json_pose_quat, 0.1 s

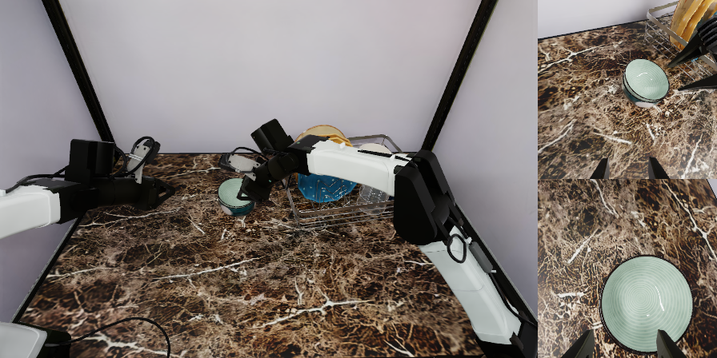R 416 79 121, 31 60 -74, 95 -25 19, 49. L 348 256 185, 64 -53 -55, -52 -83 19, 31. Camera -179 20 667, 76 -1 -65, -1 -100 0
{"right": {"position": [0.416, 0.079, 0.121], "rotation": [0.143, -0.716, -0.597, -0.334], "gripper": 0.049}, "left": {"position": [0.348, 0.256, 0.185], "rotation": [0.210, 0.858, -0.200, 0.424], "gripper": 0.031}}

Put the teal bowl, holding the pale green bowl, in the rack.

{"right": {"position": [0.413, 0.091, 0.111], "rotation": [0.155, -0.706, -0.611, -0.323], "gripper": 0.048}, "left": {"rotation": [0.209, 0.858, -0.200, 0.424], "gripper": 0.032}}
